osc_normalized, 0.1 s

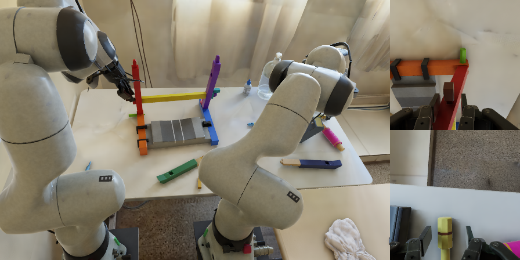R 537 -796 33, -2 -26 -97, -100 -6 4, 52. L 569 101 154, 5 -38 -92, 100 6 3, 35. Camera -317 -1 922, 66 -13 -74, -12 -99 7

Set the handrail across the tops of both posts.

[0.001, -0.005, -0.016, 0.000, 0.000, 0.000, -0.18, 0.000, 0.000, 0.000, 0.000, 0.000, 0.000, 0.20]
